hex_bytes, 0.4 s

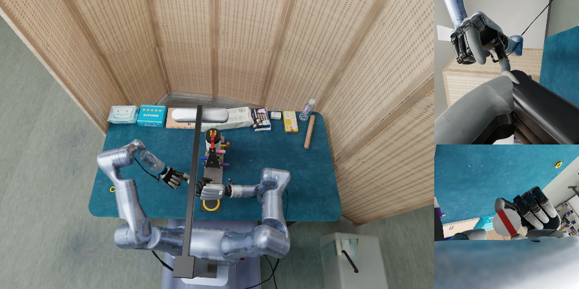R -93 1078 352, -67 54 52, -74 -45 -49, 50, tips -12 95 127, -22 133 147, -29 85 92, -45 83 82, -60 78 70. L -127 1102 378, 98 -12 -15, 11 99 -5, 41, tips -2 90 120, 16 124 145, 19 65 66, 34 65 59, 50 71 53. Camera 1322, 0 89 46, 100 0 0

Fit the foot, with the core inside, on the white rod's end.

8007FB9018038307FC697800800800800800800800800800800800800800800800800800800800800800FFF800800800800800800800800800800800800800800800
